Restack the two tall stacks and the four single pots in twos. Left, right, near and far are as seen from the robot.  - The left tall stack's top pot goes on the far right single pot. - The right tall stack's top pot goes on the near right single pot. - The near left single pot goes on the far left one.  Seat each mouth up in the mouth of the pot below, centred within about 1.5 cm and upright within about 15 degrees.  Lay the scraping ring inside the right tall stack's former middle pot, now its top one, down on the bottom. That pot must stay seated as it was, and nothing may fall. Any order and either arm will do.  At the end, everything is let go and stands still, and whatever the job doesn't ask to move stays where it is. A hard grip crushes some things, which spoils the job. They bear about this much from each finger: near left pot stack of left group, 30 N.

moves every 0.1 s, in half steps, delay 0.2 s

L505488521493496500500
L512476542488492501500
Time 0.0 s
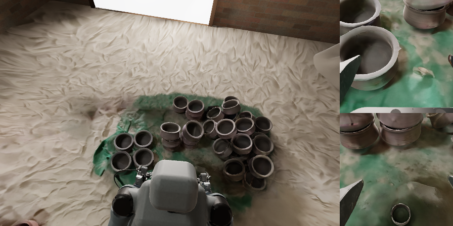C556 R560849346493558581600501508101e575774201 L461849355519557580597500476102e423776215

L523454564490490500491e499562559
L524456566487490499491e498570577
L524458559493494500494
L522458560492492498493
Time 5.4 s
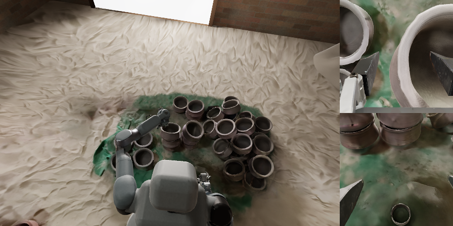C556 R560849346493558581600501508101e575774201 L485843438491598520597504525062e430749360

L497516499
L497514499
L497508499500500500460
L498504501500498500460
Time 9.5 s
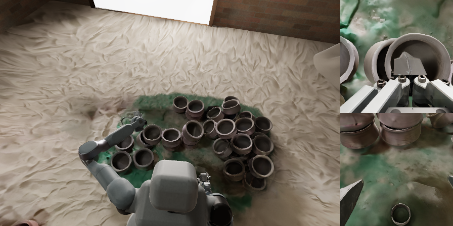C556 R560849346493558581600501508101e575774201 L446825438497587549597490524000e387739337

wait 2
L502508496498494497514
L505514489497486495509
L507526483492476496522
L511534478491470494516
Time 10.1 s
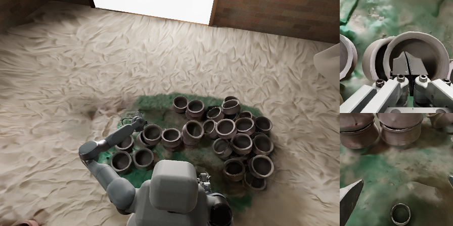C556 R560849346493558581600501508101e575774201 L447826438497588548595488528005e388740337

L514538478491468494529
L508540477488466494521
L511538478490466492531
L508538477491466494521
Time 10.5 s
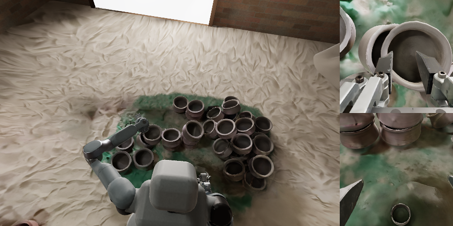C556 R560849346493558581600501508101e575774201 L449833433491591540586487549033e392744340

L511542473488466494515
L512542475488466494506
L508540477490466492500e525540505
L508538477491468494500e522540500
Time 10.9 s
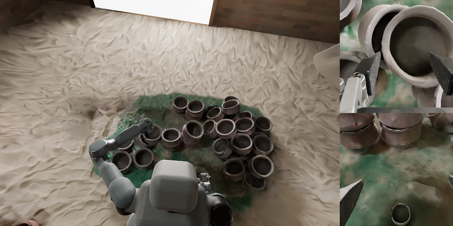C556 R560849346493558581600501508101e575774201 L452841428487594530570487570060e397749343

L506528484495478496500
L505522487495484496500
L504520488495484496500
L505520489496486498500
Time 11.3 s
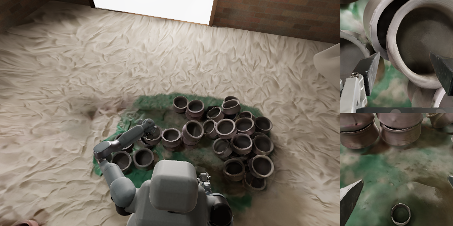C556 R560849346493558581600501508101e575774201 L454847424486596523555489583061e401755343

L503516491496488498500
L502512492496490498500
L501512494496490498500
L503512493496490498500
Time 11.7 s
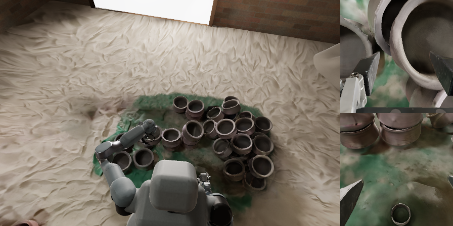C556 R560849346493558581600501508101e575774201 L455850422486597519547490588061e403757344

L500512493497490499500
L499510496497494499500e507518495
L501506497e504516495
hold
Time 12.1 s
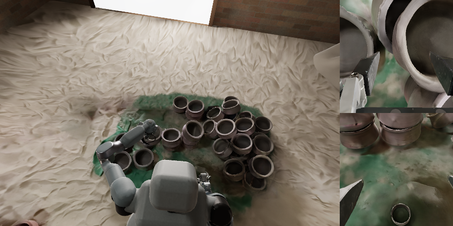C556 R560849346493558581600501508101e575774201 L455852421486598515541491591061e404759344

hold
hold
L493520505
L493542507
L490556507502500499500
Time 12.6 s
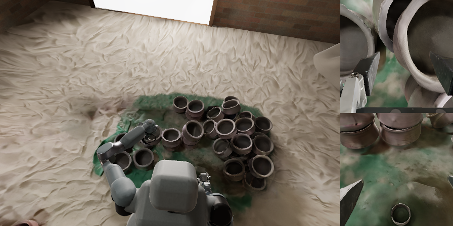C556 R560849346493558581600501508101e575774201 L456853421487598515540492591061e405761343

L489558505
L490538500e513528491
L494530502e514526493
L499530503
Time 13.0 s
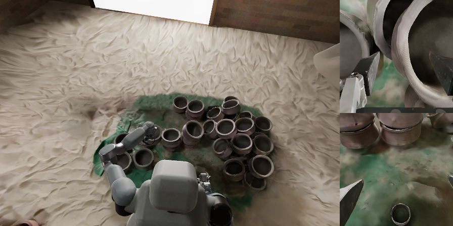C556 R560849346493558581600501508101e575774201 L454863422487598516541491591061e407765342

L495532503
L495524503
L497520502
L497518502
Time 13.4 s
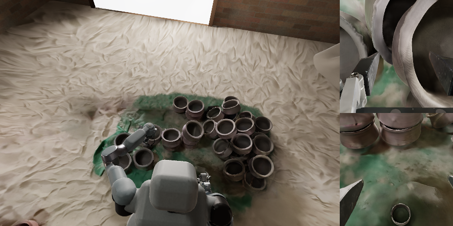C556 R560849346493558581600501508101e575774201 L454869423487598516540491591061e409768341

L496516501
L496516501
L498516501e511518495
L497516499e510518493
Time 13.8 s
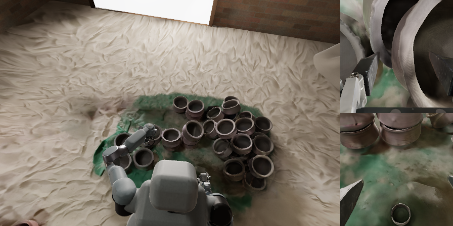C556 R560849346493558581600501508101e575774201 L453872423487598516540491591061e410770341

L501510497499498498460
L498502501500498500460
L501500502500500500460
L501500502500500500468
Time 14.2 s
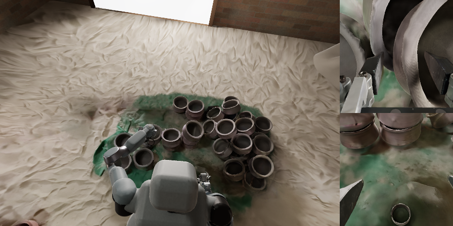C556 R560849346493558581600501508101e575774201 L453874423487598515540491591041e412772340

L498500501500500500480
L498498501500500500484
L498498501500500500484
L498500501500500500484
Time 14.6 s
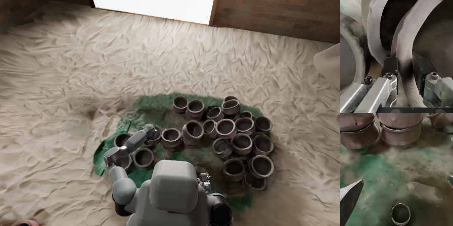C556 R560849346493558581600501508101e575774201 L453874423487598515540491591017e412772340

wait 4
L492492498
L484484499
L478480496
L479482495
L474484494498502501490
L469486494498504501490
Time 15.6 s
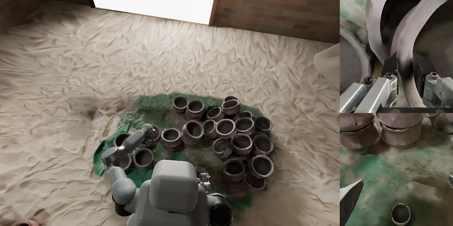C556 R560849346493558581600501508101e575774201 L449872422487598515540491591017e409771339

L463486496498504501490
L459488494498502504490
L457490491
L458492488498502504490
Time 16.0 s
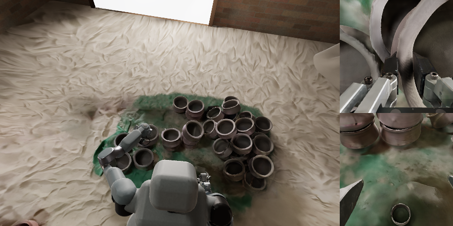C556 R560849346493558581600501508101e575774201 L444869422487598515542492590017e404768338

L473496492
L487492499
L495486506502504499490
L487486506
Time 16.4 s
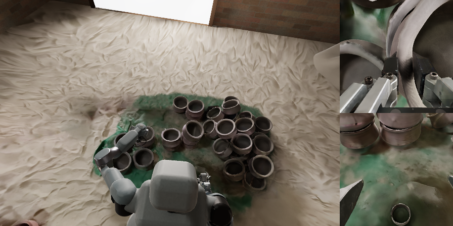C556 R560849346493558581600501508101e575774201 L435869419484598512543496590017e400767336

L493488507
L496488508
L498486508
L496486508502502499490
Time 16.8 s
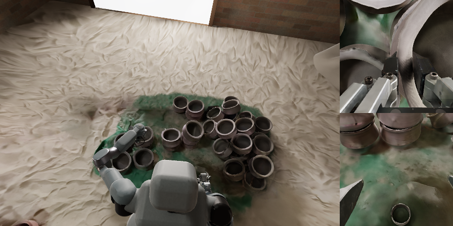C556 R560849346493558581600501508101e575774201 L432869418484598512544497590017e399766335

L494486509
L496486508
L498486508
L502488510
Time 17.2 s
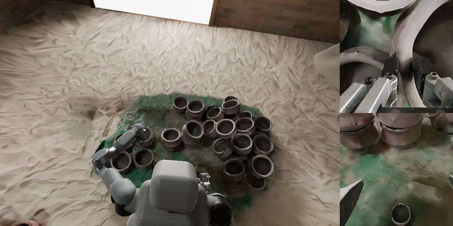C556 R560849346493558581600501508101e575774201 L430868417484598511545497589017e398765334

L508490511
L508490511
L507490510
L507490510
L507492510
L505494507
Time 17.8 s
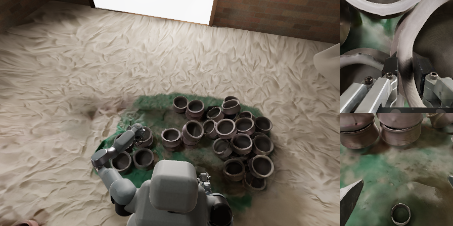C556 R560849346493558581600501508101e575774201 L429867417484598511544497590017e397765334

L502498503
hold
hold
hold
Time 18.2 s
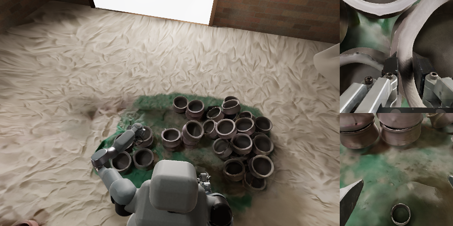C556 R560849346493558581600501508101e575774201 L430867418484598512545496589017e397765334

L503504501501496504490
L506508498500494507490
L505514494498494508490
L500518493498494508490
L497514495499494506490
L495514496
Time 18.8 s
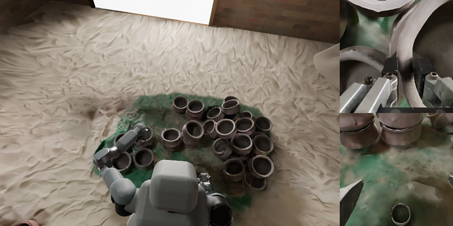C556 R560849346493558581600501508101e575774201 L432868419480597512541497591017e400766336

L494518495
L494518495
L495512493
L495508493
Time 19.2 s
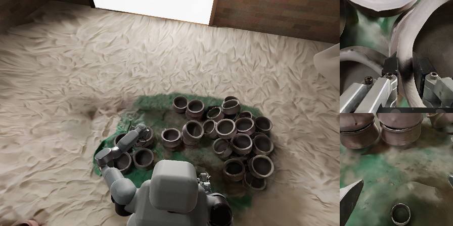C556 R560849346493558581600501508101e575774201 L432870419478597512540497592017e401767336

L494506495
L495506493
L495506493
L495506493
L495506493
L497504495
L498504497
L498504497
L498502497
L498502497
L498502497
L498502497
L498502497
hold
L499502498499500503536
L499500498499500503536
L501500497500500500530
L506496501502500499512
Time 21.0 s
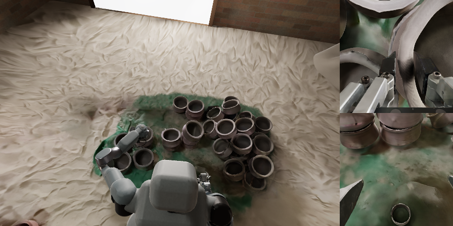C556 R560849346493558581600501508101e575774201 L431871418477597512540498592030e402767336

L508470502
L512446499
L505428489501500497500
L499424474501500494500
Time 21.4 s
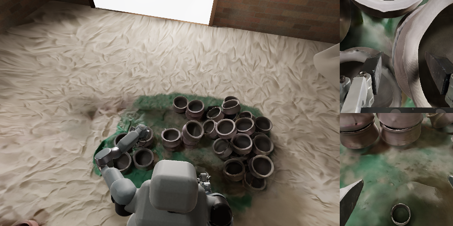C556 R560849346493558581600501508101e575774201 L431868417476597511539499592051e400766335

L481458462501498494500
L471494452500498493500
L463516440497498492505
L460516443499498491505
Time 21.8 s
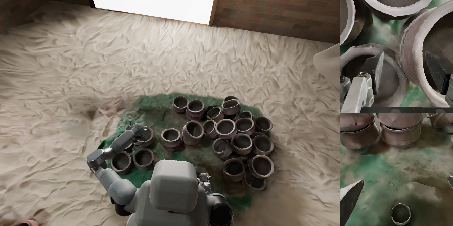C556 R560849346493558581600501508101e575774201 L428858412480597511538497593051e391761331

L464514445500498493506
L463514443498498494500
L466514444499498491500
L461514444500498493500
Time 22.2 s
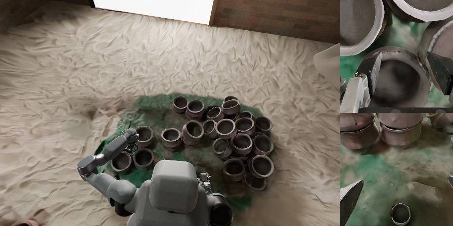C556 R560849346493558581600501508101e575774201 L419861400485598509535497593057e382758320

L458516444498498494500e471494440
L463516443497500492500e475498439
L461516444498498494500
L458516444498496494500
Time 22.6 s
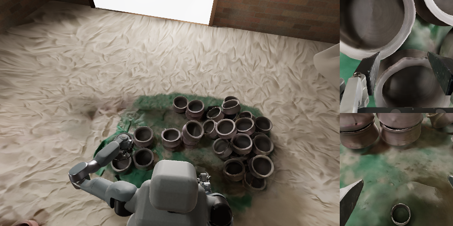C556 R560849346493558581600501508101e575774201 L411864388490599508534496594058e375755309

L463516443500498493500
L458516444498498494500e480476450
L460516443498498494500e482480454
L462514446498498494500
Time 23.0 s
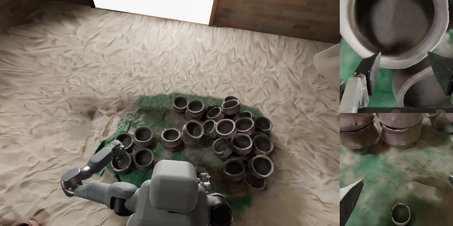C556 R560849346493558581600501508101e575774201 L402868377495600507531495595058e370750299

L475508464
L481506472499500498500
L483508473501500497500
L476508468499498498500e493488476
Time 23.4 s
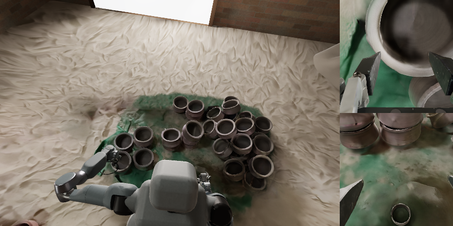C556 R560849346493558581600501508101e575774201 L395870368498600506530495595058e367745293

L485508471e497496478
L486506480501500497500
L488504486
L489502488
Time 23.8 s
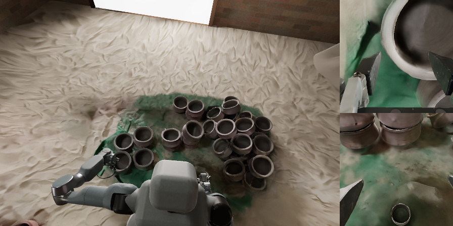C556 R560849346493558581600501508101e575774201 L392872363500600506529494596058e366743289

L490502490499498498500
L491502487e500504486
L488504486e499504484
L493504490
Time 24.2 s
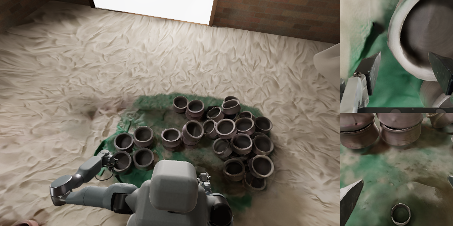C556 R560849346493558581600501508101e575774201 L390872360501600506528494596058e365741288

L498502497
hold
hold
hold
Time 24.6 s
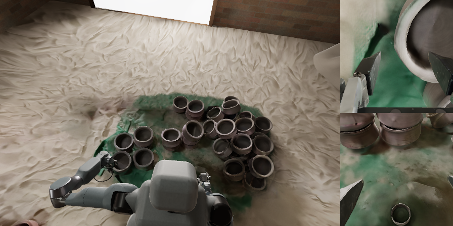C556 R560849346493558581600501508101e575774201 L389873359501600505528494596058e366742286

hold
L493522505
L490544507
L492560503
L494560502
L497538499e517554483
L498532501e518552477
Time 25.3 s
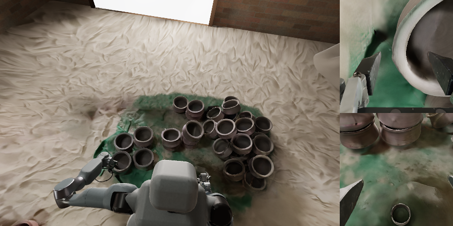C556 R560849346493558581600501508101e575774201 L387882360501600506529494596058e368750286

L499534503
L499534498
L500524500
L501520502e514530488
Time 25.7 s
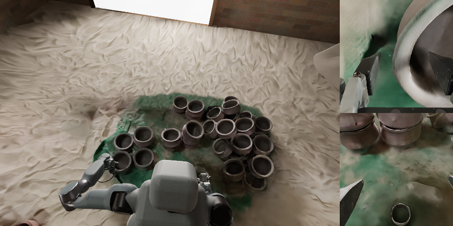C556 R560849346493558581600501508101e575774201 L387889360501600506528494596058e371759284

L502520499e515532487
L502518499
L499516498
L503514501
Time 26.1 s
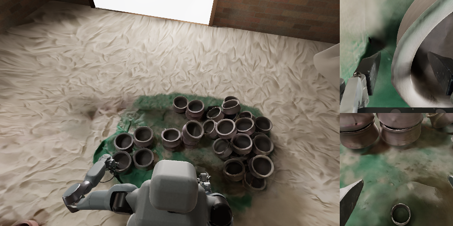C556 R560849346493558581600501508101e575774201 L387893361501600506528494596058e374765283

L503516501
L503512501e510518490
L502506499500500500492e508512490
L502500499500500500492
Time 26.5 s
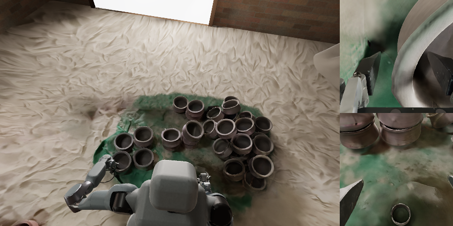C556 R560849346493558581600501508101e575774201 L387896361501600506528494596058e375767283

L502500499500500500484
L502500499500500500484
L502500499500500500484
L503500501500500500484
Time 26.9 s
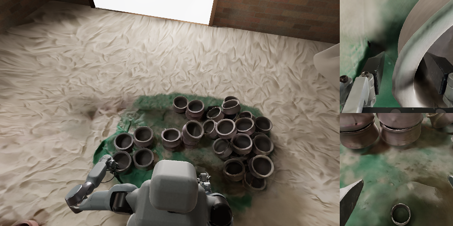C556 R560849346493558581600501508101e575774201 L387896361501600506528494596045e376768282

L503500501500500500484
L500500500500500500484
L500500500500500500484
L501500502500500500487
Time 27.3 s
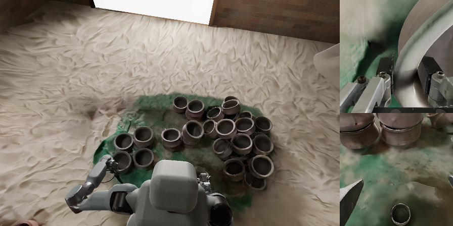C556 R560849346493558581600501508101e575774201 L387896361501600506528494596023e376768282

L501500502500500500492
L500500500500500500492
L501500502500500500492
hold
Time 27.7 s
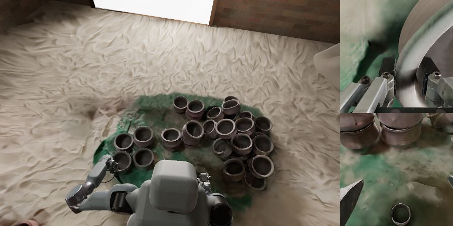C556 R560849346493558581600501508101e575774201 L387896360501600506528494596021e376768282

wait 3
L500486500
L502474499
L497454502
L493440505
L496414508e478456479
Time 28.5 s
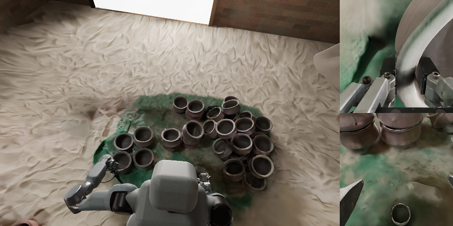C556 R560849346493558581600501508101e575774201 L388893360501600505528494596019e374766282

L502388523e477448477
L504376531506500498490
L501374529
L500390542e491476494
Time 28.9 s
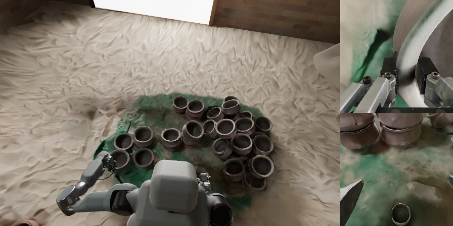C556 R560849346493558581600501508101e575774201 L387876360501600504527496596019e370758279

L501406560e509526499
L506442579505502497490
L500464590508502497490
L493490585
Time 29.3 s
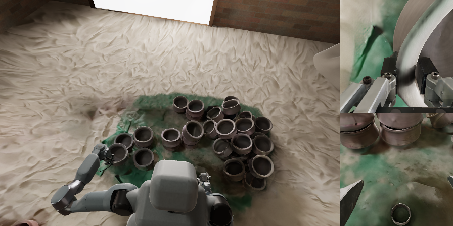C556 R560849346493558581600501508101e575774201 L387858367501600504528496596019e369754280

L493502578e535562554
L496506578502498499490e537558560
L495508581
L492512579503498498490
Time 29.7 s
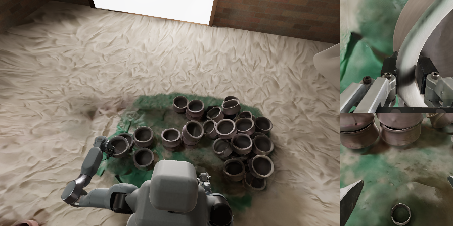C556 R560849346493558581600501508101e575774201 L387857382502600505529494596019e374765289

L493514571
L492506545
L492506537
L493510539e511494541
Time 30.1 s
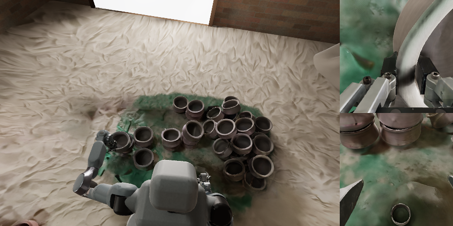C556 R560849346493558581600501508101e575774201 L387861396504600506528493596019e382772301

L499510540e510492539
L494504533
L493502529
L495502525
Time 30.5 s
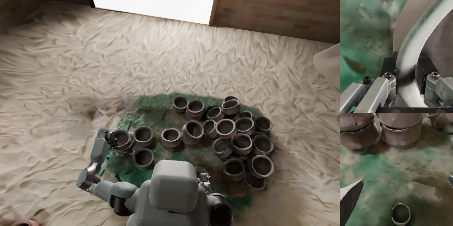C556 R560849346493558581600501508101e575774201 L387864402504600506528494596019e384773308

L496500522
L496500519
L496500519e500488517
L498500521e499486520
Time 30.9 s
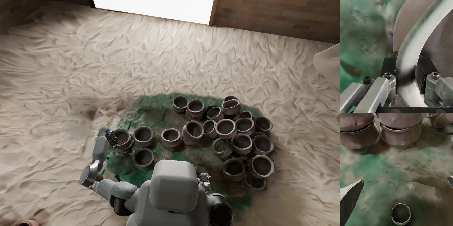C556 R560849346493558581600501508101e575774201 L386866405504600505528494596019e387773312

L493496517
L492494510
L498492508
L500492507
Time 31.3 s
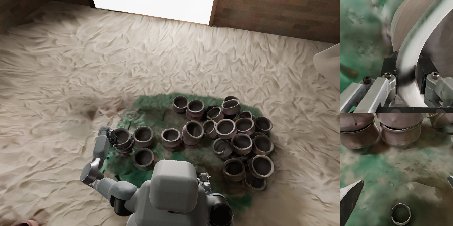C556 R560849346493558581600501508101e575774201 L386867408503600505528494596019e387772314

L500492507
L498492508
L500492507
L499494506
L499496503
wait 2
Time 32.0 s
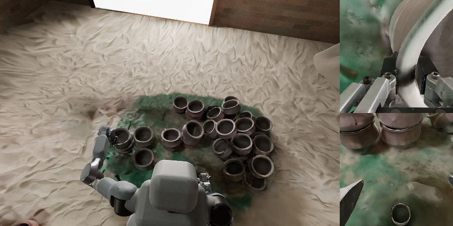C556 R560849346493558581600501508101e575774201 L386867408504600506528493596019e387772314

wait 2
L500510500505502497490
L499518498509502496490
L497516492
L499516491503500501490
L502514499504500499490
L499518496504500499490
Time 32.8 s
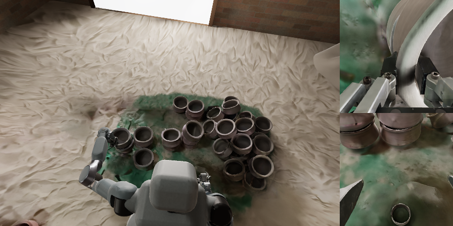C556 R560849346493558581600501508101e575774201 L386869409506599511528488595019e386772312

L500520493
L499520488
L499522488
L499520488
